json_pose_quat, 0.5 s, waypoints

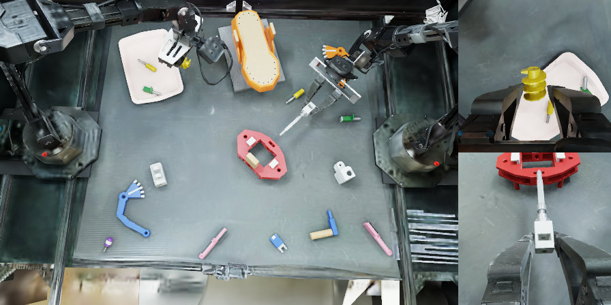R 97 -189 62, -61 62 -49, 71 70 -1, 20. L 231 159 70, -2 8 -100, -89 45 5, 30. Camera -284 22 937, 28 0 -96, 2 -100 1
{"right": {"position": [0.097, -0.189, 0.062], "rotation": [0.465, -0.337, -0.796, -0.190], "gripper": 0.020}, "left": {"position": [0.231, 0.159, 0.070], "rotation": [0.010, -0.523, 0.851, 0.038], "gripper": 0.030}}

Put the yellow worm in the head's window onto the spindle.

{"right": {"gripper": 0.000}, "left": {"position": [0.159, 0.087, 0.082], "rotation": [0.001, -0.243, 0.969, 0.052], "gripper": 0.000}}
